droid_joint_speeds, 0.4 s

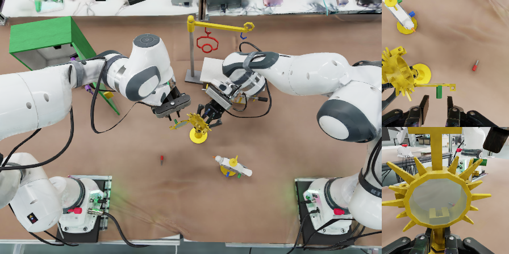R joints 43 35 -3 -111 74 104 -145, 276 15 110, -67 66 -35, 70 71 0, 17. L joints -51 -2 3 -129 -18 124 116, 288 115 226, -24 -11 -97, -43 90 0, 28. Camera -38 26 1051, 32 2 -95, 0 -100 -2

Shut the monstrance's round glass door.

[0.00, 0.00, 0.00, 0.00, 0.00, 0.00, 0.00, 1.00, -0.03, 0.05, 0.00, -0.04, -0.03, 0.09, 0.01, 0.67]
